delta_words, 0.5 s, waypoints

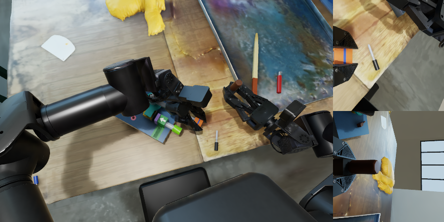R 213 562 268, -61 18 77, 79 -2 62, 26. L 119 625 159, 57 76 -30, -48 1 -88, 26. Camera 709, 0 95 32, 100 0 0

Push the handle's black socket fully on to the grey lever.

R right 0 tipaway 0 close 26 L up 13 tipnear 2 tipright 4 close 26
